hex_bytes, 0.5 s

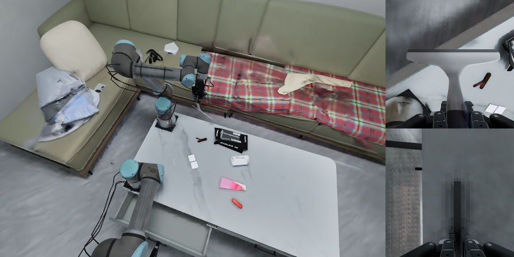R -225 1396 -78, 33 3 94, 1 -100 2, 11. L 32 1044 821, -15 90 -40, 66 -21 -72, 28. Camera 1453, 0 87 49, 100 0 0

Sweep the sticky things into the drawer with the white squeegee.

800800800800800800FFE5FC7BC91195077F729FFF
